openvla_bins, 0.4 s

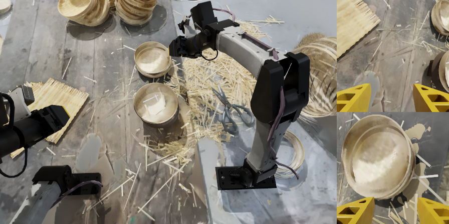R 35 -235 723, -54 -2 84, 84 -8 53, 42. L -308 15 504, 12 -28 95, 87 -43 -24, 42. Camera 698, 3 -38 -93

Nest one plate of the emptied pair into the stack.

132 159 104 131 125 122 114 128 128 128 128 128 128 114
